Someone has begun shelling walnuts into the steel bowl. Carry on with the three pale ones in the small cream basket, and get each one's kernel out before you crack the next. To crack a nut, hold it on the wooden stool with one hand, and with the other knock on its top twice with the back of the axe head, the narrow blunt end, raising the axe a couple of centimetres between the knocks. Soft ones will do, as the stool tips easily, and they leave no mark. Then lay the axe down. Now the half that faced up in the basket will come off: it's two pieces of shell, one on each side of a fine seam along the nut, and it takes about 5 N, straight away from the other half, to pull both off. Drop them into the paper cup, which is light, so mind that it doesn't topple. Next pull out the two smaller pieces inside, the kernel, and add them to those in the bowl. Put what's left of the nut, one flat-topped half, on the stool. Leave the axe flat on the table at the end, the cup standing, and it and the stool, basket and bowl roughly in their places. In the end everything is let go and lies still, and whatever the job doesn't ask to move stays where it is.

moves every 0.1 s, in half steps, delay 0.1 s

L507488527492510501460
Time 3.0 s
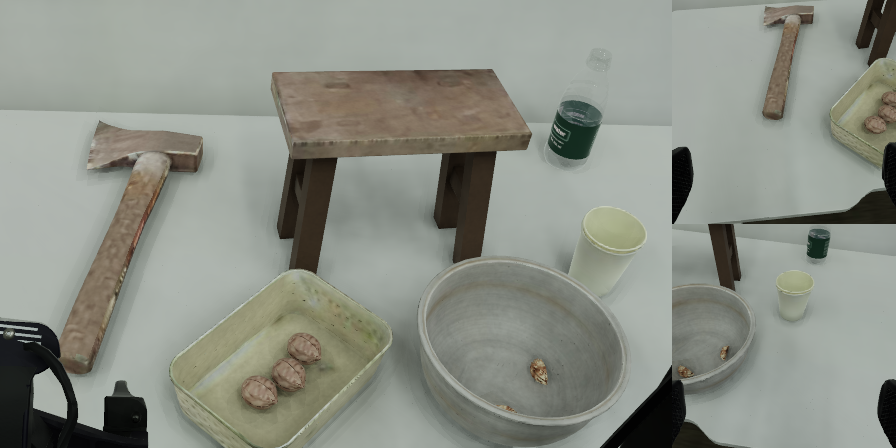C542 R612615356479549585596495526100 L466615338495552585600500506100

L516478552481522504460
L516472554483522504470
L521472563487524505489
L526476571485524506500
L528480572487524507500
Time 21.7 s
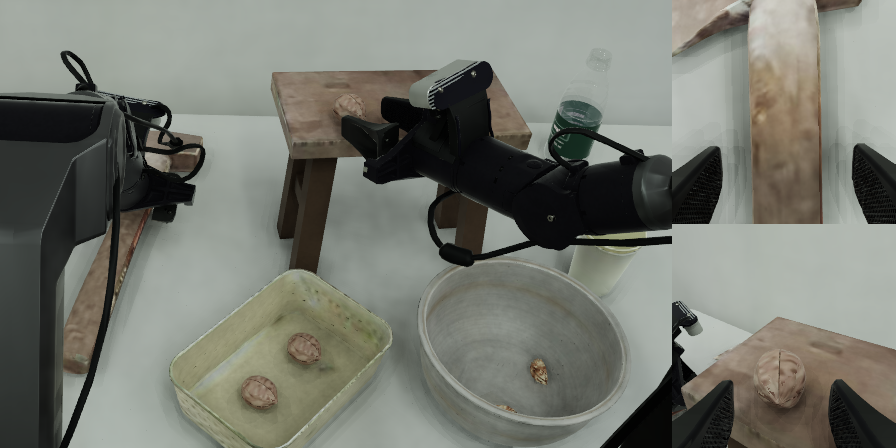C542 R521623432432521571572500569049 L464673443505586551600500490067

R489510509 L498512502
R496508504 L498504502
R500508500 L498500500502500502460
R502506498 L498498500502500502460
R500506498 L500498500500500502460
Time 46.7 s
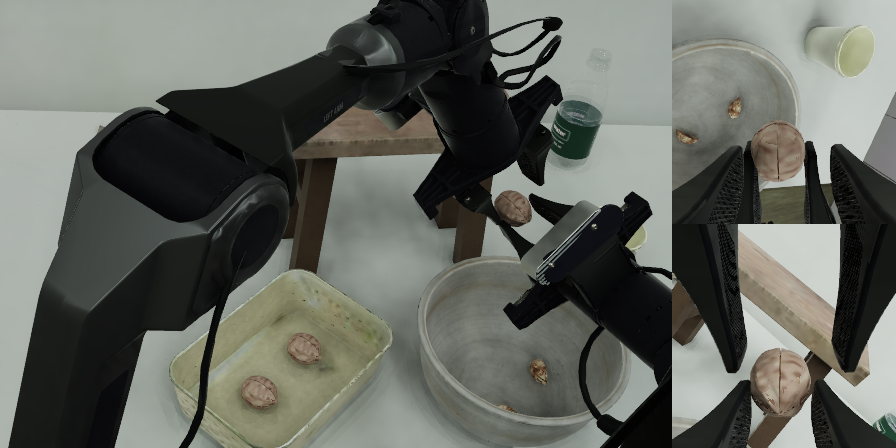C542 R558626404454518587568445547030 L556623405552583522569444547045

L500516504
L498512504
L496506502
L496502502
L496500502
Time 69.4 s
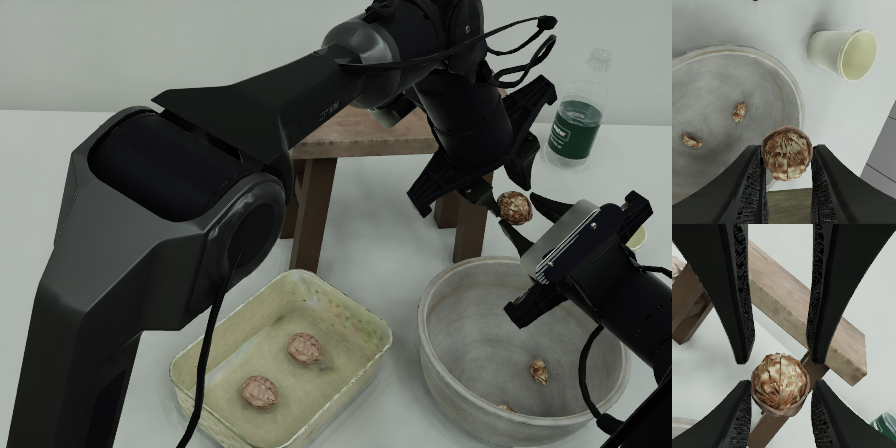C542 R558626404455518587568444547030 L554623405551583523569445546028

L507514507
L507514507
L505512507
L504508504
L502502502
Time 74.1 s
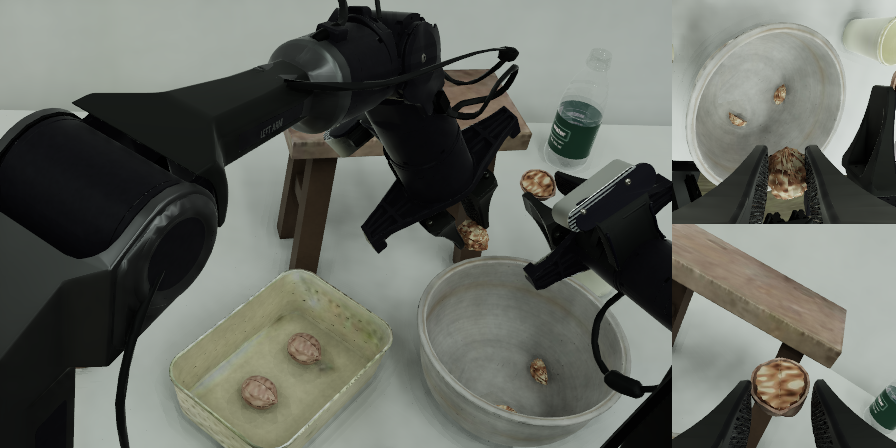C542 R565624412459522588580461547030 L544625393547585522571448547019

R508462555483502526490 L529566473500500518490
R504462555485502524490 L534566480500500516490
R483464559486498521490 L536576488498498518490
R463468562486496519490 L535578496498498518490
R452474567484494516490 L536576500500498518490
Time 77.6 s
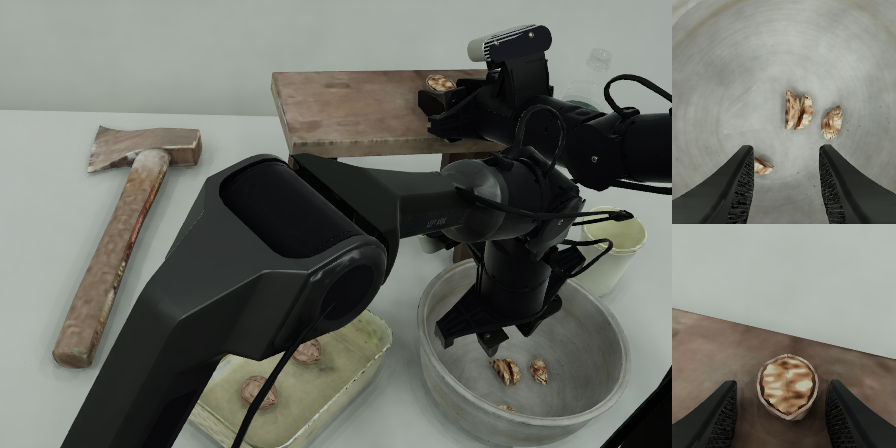C542 R544625450449536578584502554045 L560655392520596521584472546034

R502480496 L450448478503508506534
R505478494504500502500 L437450487505510509534
R505478494 L424446494507512509519
R505476494 L416456515509512509500
R504476496 L412470534509514509500
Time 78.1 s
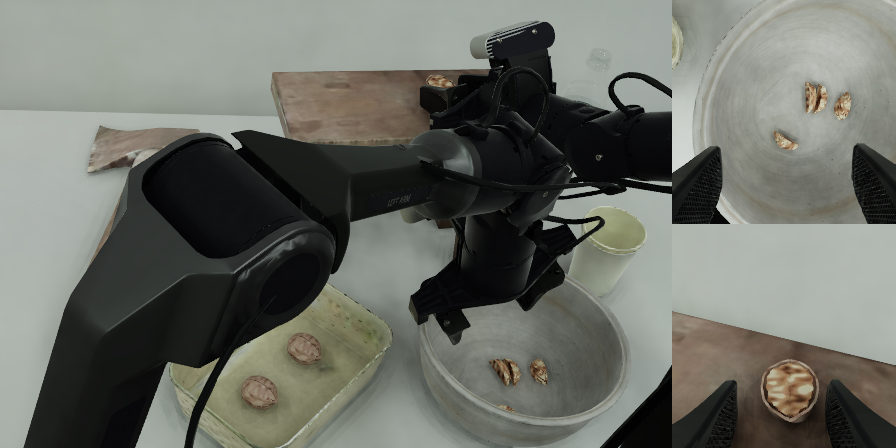C542 R544624449448535578584501555045 L551644388518595524588473539067

R504476496 L410482544509514509500
R504480496 L434488535507510507500
R505482494502500502500 L438486533508510505500
R505482494 L433486537509512505500
R505482494 L423484542511514505500
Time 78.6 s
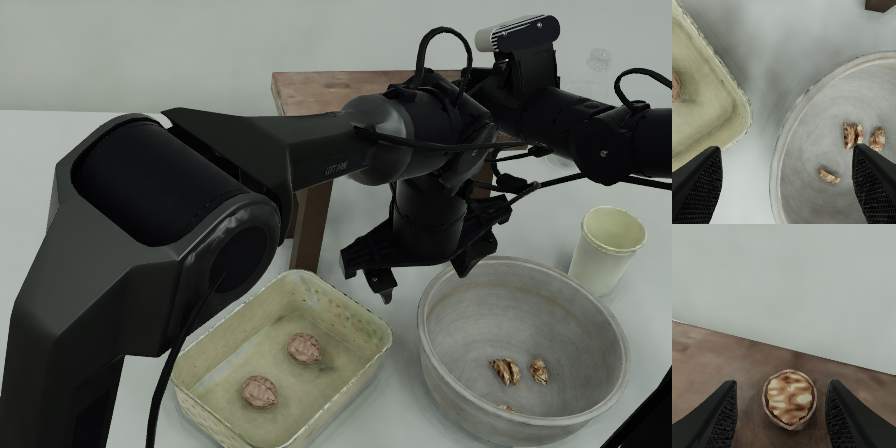C542 R544621448448533579584501555045 L536642396515595527592477531067

R504482496 L438486533508510503500
R490480479500496500500 L438486529508510503500
R476476459496492498500 L430486528509512505500
R466472446494488495500 L422486531511514505500
R473478457496490496500 L439488525508510503500
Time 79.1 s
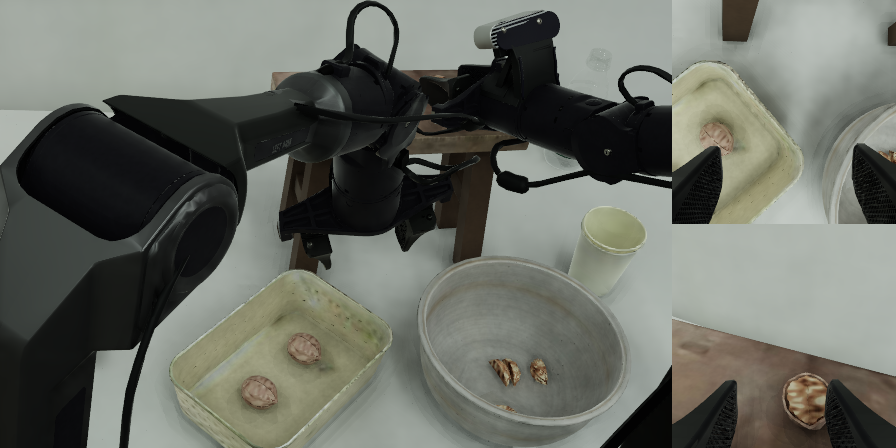C542 R540618444445534576582502558045 L521640404513594532596480521067

R471486452493490493500 L437488521508510505500
R468490444491488491500 L431488520509510507500
R459492433487484490500 L421486523511512507500
R470490448491488493500 L437486519509508505500
R474490449491488493500 L437490521509510505500
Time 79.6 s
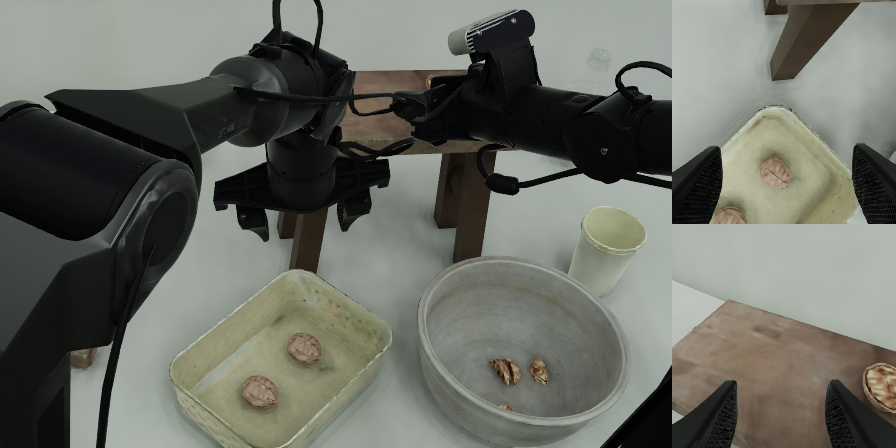C542 R533617433441541569576501564045 L508639408510593536598484514067

R472486443491486491500 L431492524509512507500
R467484432489484491500 L422494530511514509500
R476482447493486493500 L439494521509508505500
R476488445491486493500 L443498528509508505500
R474492441489486491500 L440502535509510505500
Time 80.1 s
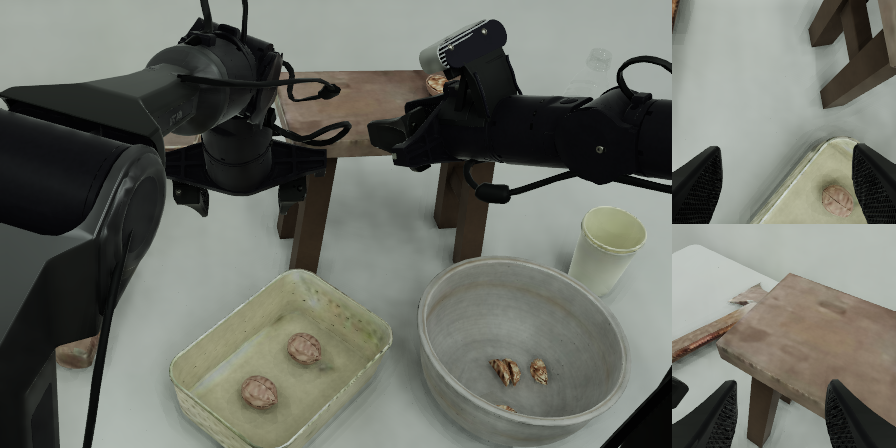C542 R526618421438551560570501572045 L494640414507591541599489506067

R470496428487484487500 L433506545509512507500
R480494447491488491500 L448508536506508505500
R483502454489490489500 L453512545508508505500
R483510456487490487500 L454516555510508503500
R480518449486488482500 L448520565509508505500
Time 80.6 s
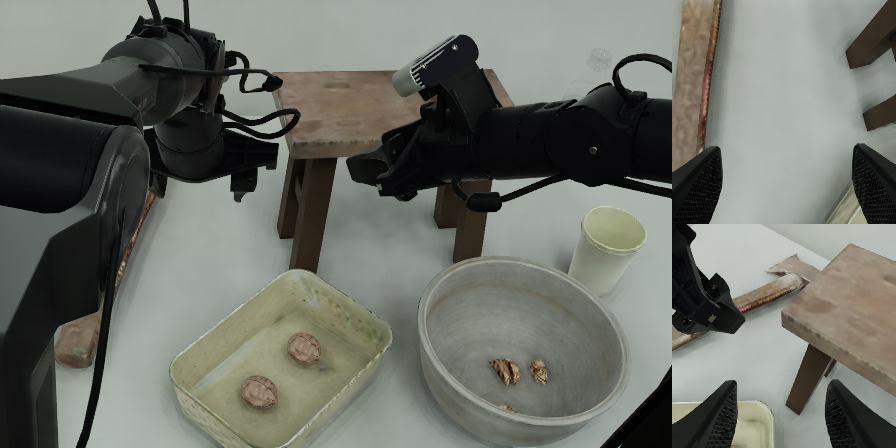C542 R522619410437560550563501578045 L483642421506590544600494499067

R484516460490492485500 L458514550508504503500
R487530468488494483500 L460518550508504503500
R489542475486494480500 L456522555508504501500
R487552474484492478500 L450528565510506501500
R490540479488494483500 L460520550508504501500
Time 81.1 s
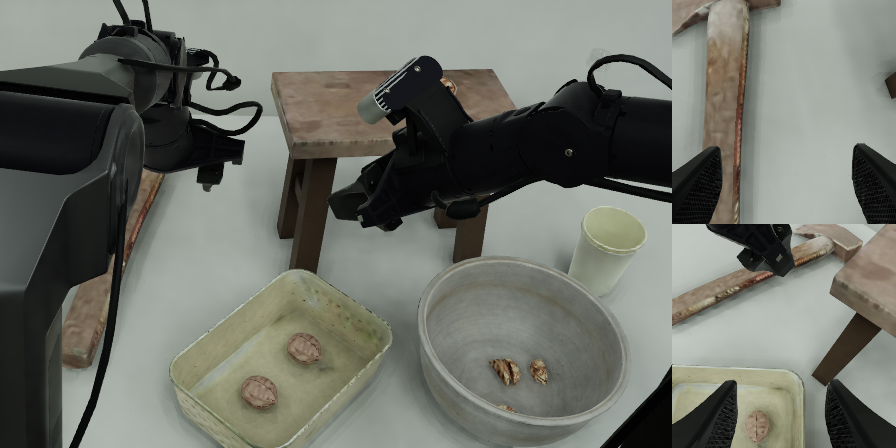C542 R518626402443572539558501581045 L474649433506588547600497493067

R490548481488496483500 L456522547508502503500
R488556481488496483500 L448524551508502503500
R488568479486494480500 L441530556509502505500
R494554483488496485500 L451520543508502503500
R495558487491496487500 L471506525506500501500
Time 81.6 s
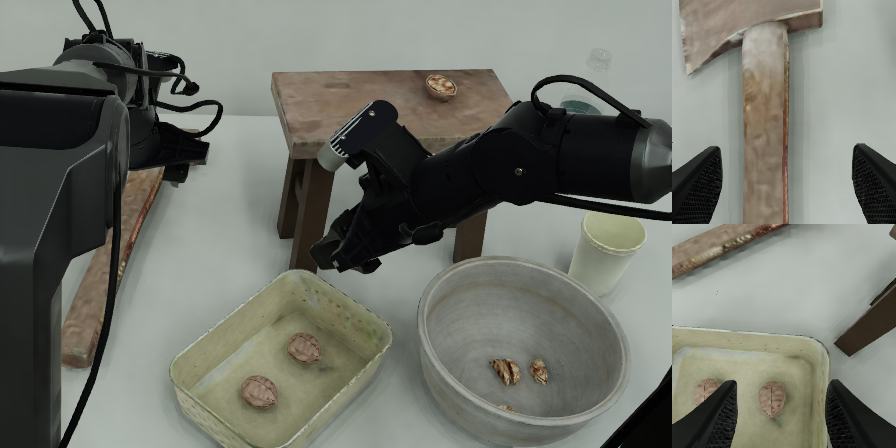C542 R515637398450581532555501583045 L466656441504587549600500490067

R495564491493498491500 L487496513
R493570491495498491500 L495490509
R495554493496498496500 L497492508
R498548496 L495492508
R500540498 L495492508
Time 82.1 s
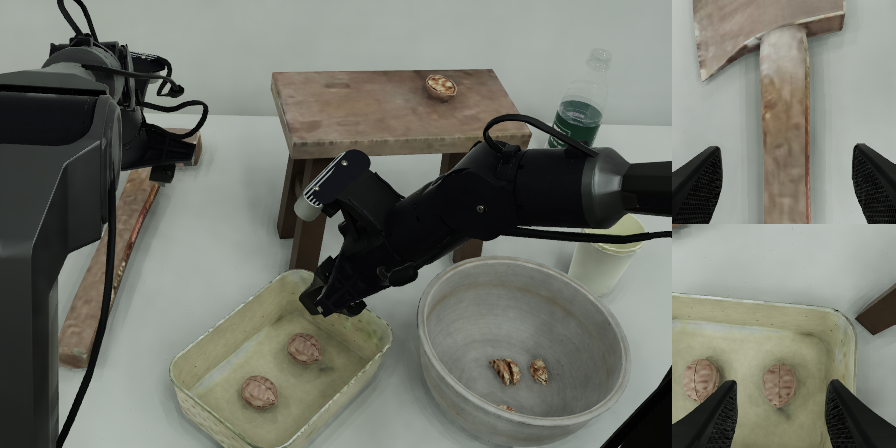C542 R515650396455585527554501584045 L463657443504586550600501490067

R500538498 L495492506
R502536498 L498496504
R502530498
R500524498
R500520498
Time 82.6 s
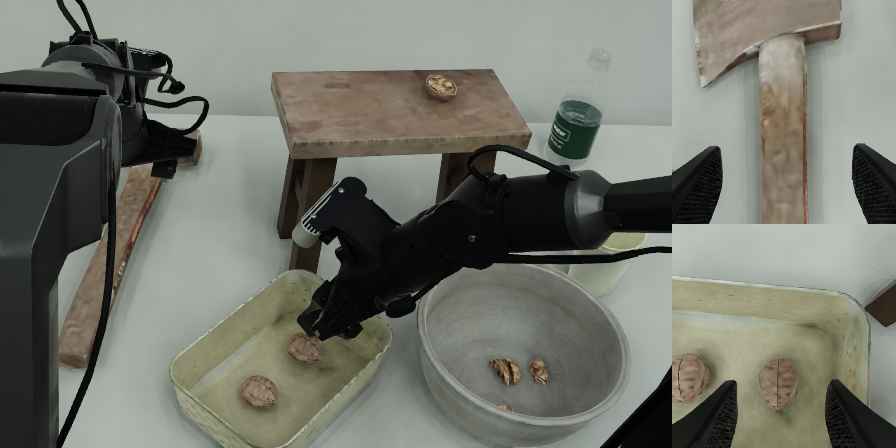C542 R515657396455585528554501584045 L463656444505586551600500490067

R502518498
R502520498
R502520498
R502514498
R502508498
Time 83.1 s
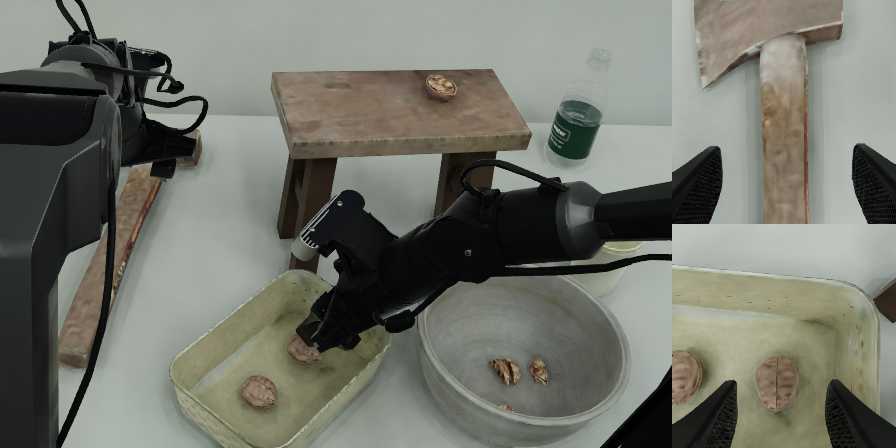C542 R515661396455585528554501584045 L463656444505586551600500490067

hold
hold
hold
R490526503495502493500 L498530500
R479548506489504487500 L496560502
R481542504491504487500 L496558500
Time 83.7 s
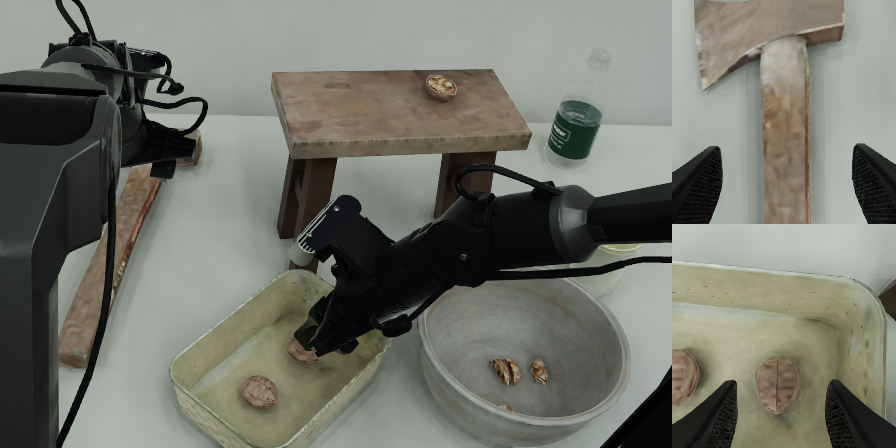C542 R514663396456586527554501584045 L463658444505585552600501490067

R490540501495502491500 L497564494
R496538502 L499564494
R498534504 L501560494
R495526506 L501556492
R498512504 L501544492
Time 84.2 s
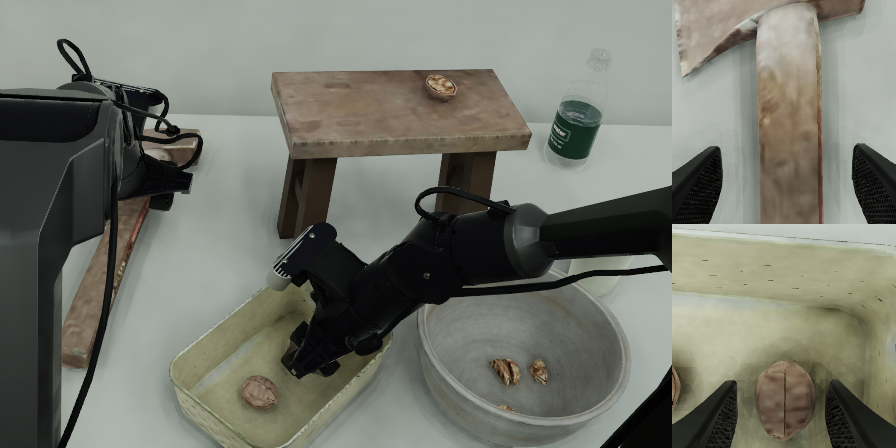C542 R512673396461589524555502583045 L463670445505585552600500490067

R498504502 L501534492
L501524492
L501516490
R500500502500500500476 L501510490498502500460
R500498502500500500476 L501510490498502500460
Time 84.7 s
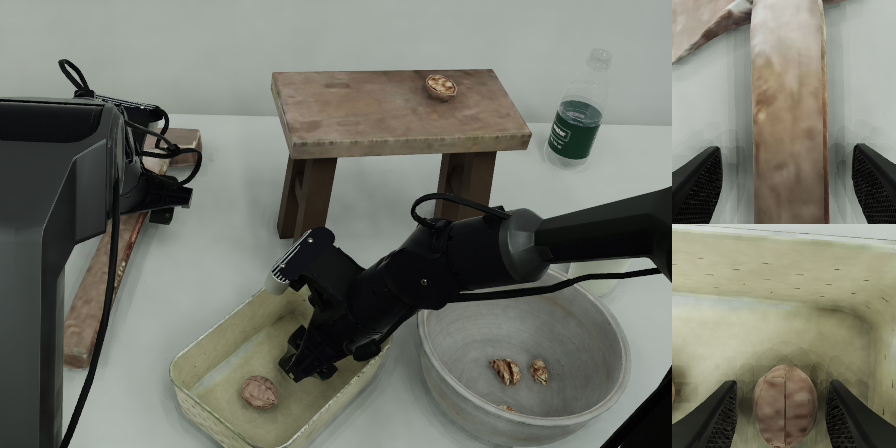C542 R512674396461589524555502583033 L463674445505585553600501490052

R500498502500500500488 L501508490498500500460
R500498502500500500491 L499508490496500500463
R500498502500500500491 L499508490496500500463
R500498502500500500491 L499508492496500500463
R500486502 L499494490
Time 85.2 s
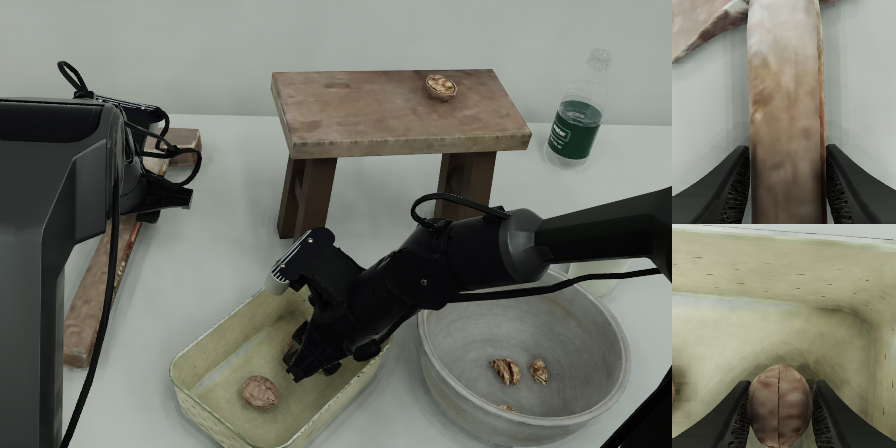C542 R512674396461589524555502583031 L463674445505585553599500490038

R502474502 L499480490
R502444500 L499464488498500500490
R500416500 L499448488
R504382500 L502408486504500498490
R510364501502504502490 L503370490510500499490
R524358499 L502334498520500500490
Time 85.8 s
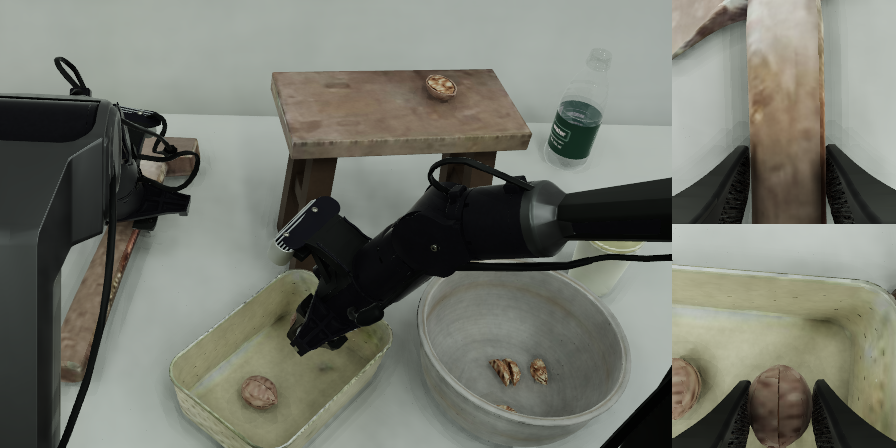C542 R512659396461589524555502583031 L463672437506589545599499489038

R522404498 L498346522526498501490
R530406497500506500490 L496330532534498502490
R524440501 L496358538532498502490
R532418502500508500490 L497342530530498501490
R540392504502510502490 L497322524532498502490
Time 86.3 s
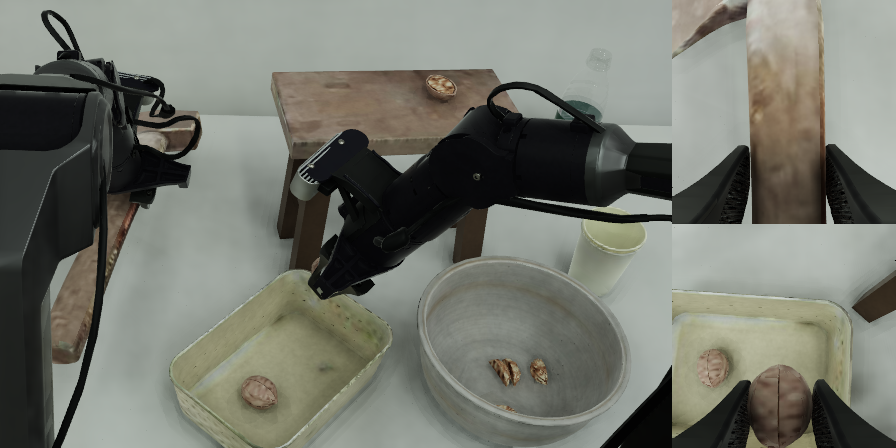C542 R516642395461589525557502582031 L463657434507588547599498489038

R534412504502508502490 L497340528532498504490
R522446504502506502490 L496362538532500504490
R528436503502506500490 L496348536534498502490
R540408502500508500490 L497322526534500502490
R536416504502508500490 L497334526534498502490
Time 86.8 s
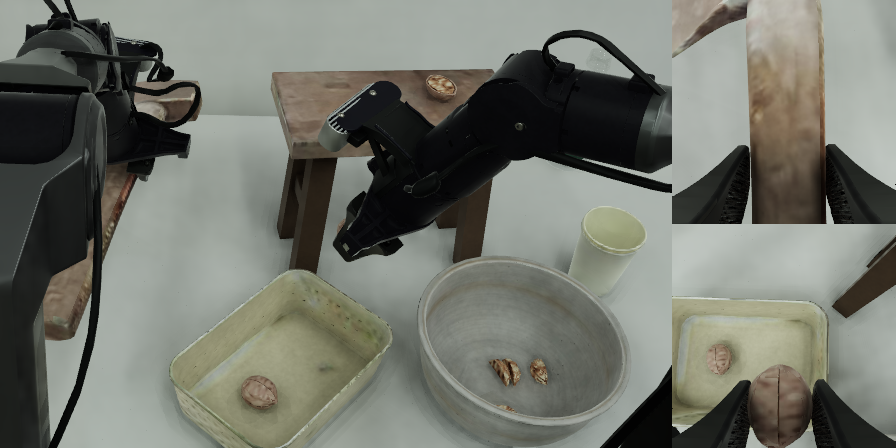C542 R520629395462589526559502580031 L463646432507587548599498489038

R524444505502506502490 L496356532534498502490
R514478504 L496386536532498504490
R510492503 L496404532528498503490
R509492505 L496406532528498503490
R509492505 L496406534528498501490
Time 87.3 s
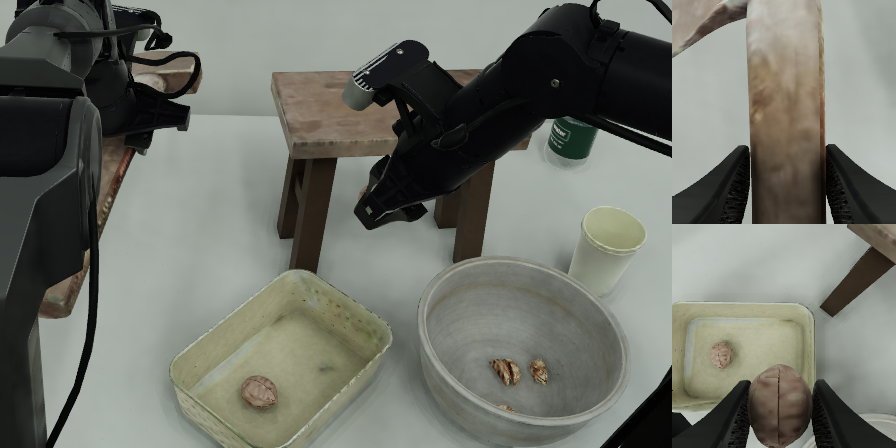C542 R523621395462588527561502579031 L463638432507586550599498490038

R506492503 L496414532528500501490
R504492502 L499436524522500502490
R502494500 L500466514512500501490
L501490508
hold
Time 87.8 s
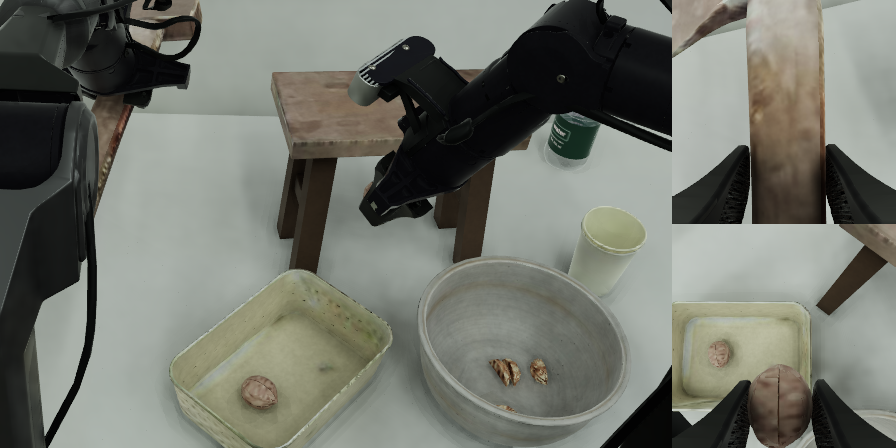C542 R524620395462588528562502579031 L462626436505579561600501490038

L500504500
L500504500
R494498532502504502490 L498496500505504507490
R491498561504506502490 L498488500509508513490
R489502579504508502490 L496482500512510517490
R489512583504506502490 L498476498516512520490
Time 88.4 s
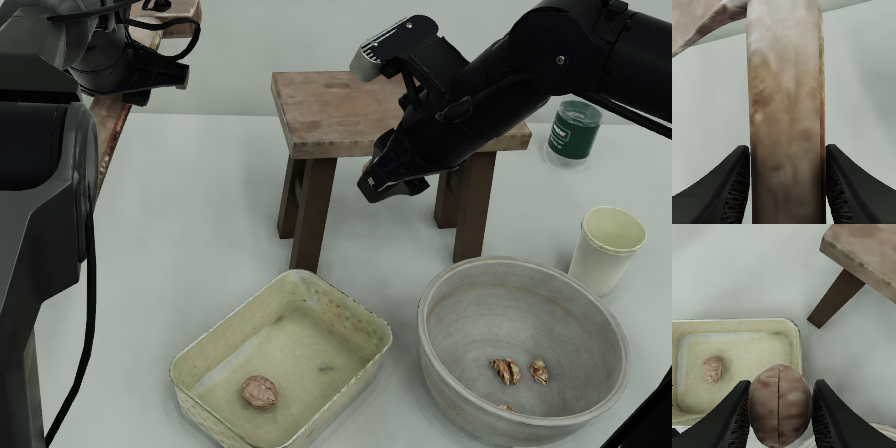C542 R523617403460586532565502576031 L462626436504578563599505488038

R487514583502506502490 L502472498518514522490
R485514581502506502490 L504472498518514522490
R485512581502506502490 L506470499516516522490
R483512579502506504490 L506470499516516522490
R483512579500504504490 L506468499518514522490
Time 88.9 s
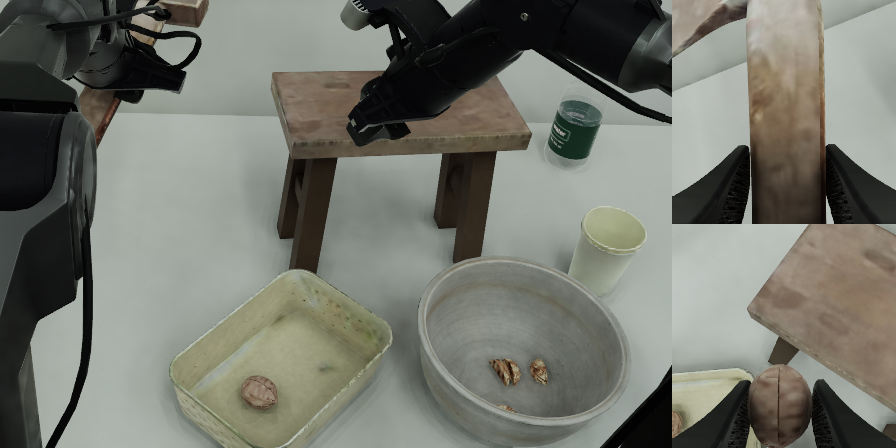C542 R521617420461584538569500572031 L461621436500572569597517482038

R483522577498504502490 L508464499521516527490
R484534573498504500490 L510458497523518529490
R489546543494502497490 L510454497524520533490
R492552517492500495490 L512452497526522533490
R492544501494498497490 L512452497526522533490
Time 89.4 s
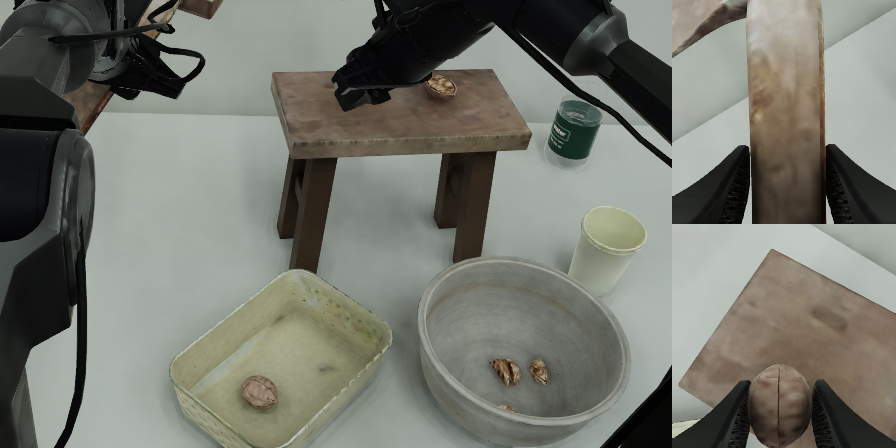C542 R519621435462583540573500568031 L462615435497564577590535475038

R490536497 L514452498526522533490
R490526497 L517452496526522533490
R490514497 L517452496526522533490
R492506497500498502518 L517454496526522533490
R492504495498498502518 L517454496528522533490
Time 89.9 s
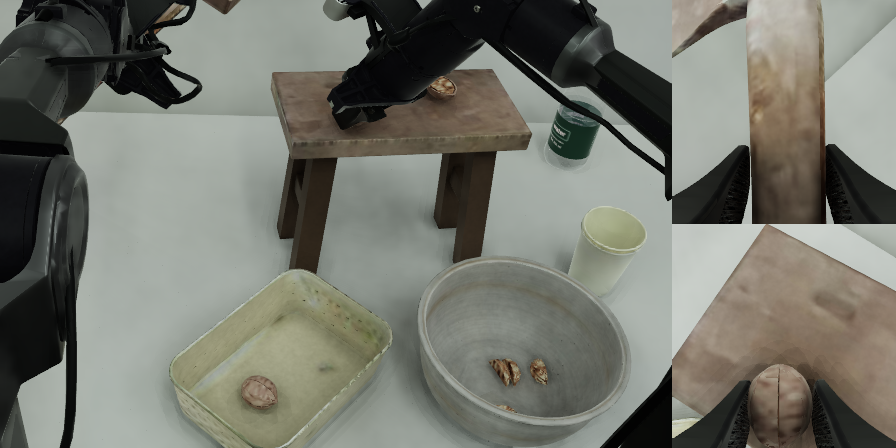C542 R519626436463585539573500568037 L464608433497551586576557469038

R492504495498498502511 L519454494528520535490
R492504495 L519456494528520535490
R494498495511498511500 L521456494528520533490
R497490494522498523500 L523458493528522535490
R496486496531498530500 L525460493528522535490
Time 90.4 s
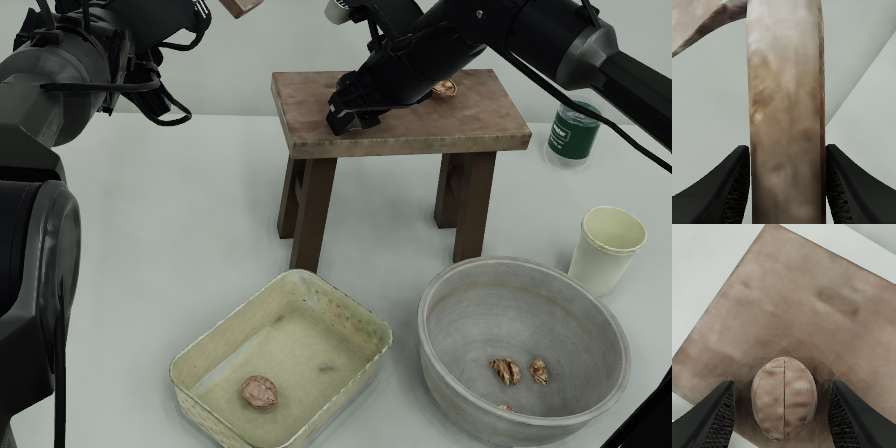C542 R519626435461583540573501568047 L465604431498540592559574469038

R494480499534498534500 L527460491526522535490
R494482499536498534500 L527462491526524533490
R496486500536498534500 L527464489526524533490
R498490500534500534500 L530468487528524533490
R498492498534500534500 L530470485527522531490
